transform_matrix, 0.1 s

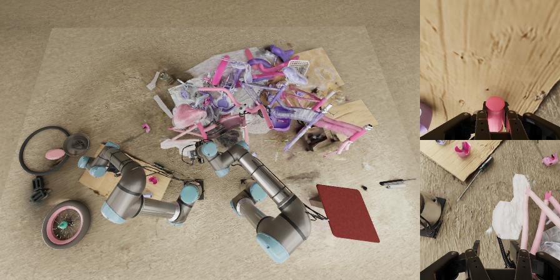R 261 175 232, 9 26 -96, 97 18 14, 54. L 178 734 36, -13 -48 -87, 97 -26 0, 25. Camera 94 113 1248, 25 -3 -97, -3 -100 2
right matrix: -0.204 0.975 0.089 0.261 0.950 0.175 0.260 0.175 0.238 0.138 -0.962 0.232; gripper: 0.054
left matrix: 0.226 0.966 -0.126 0.178 0.837 -0.259 -0.483 0.734 -0.499 0.004 -0.867 0.036; gripper: 0.025

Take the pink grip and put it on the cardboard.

right matrix: -0.204 0.975 0.089 0.261 0.950 0.175 0.260 0.175 0.238 0.137 -0.962 0.232
left matrix: 0.225 0.966 -0.127 0.178 0.836 -0.258 -0.484 0.733 -0.501 0.003 -0.866 0.029; gripper: 0.005
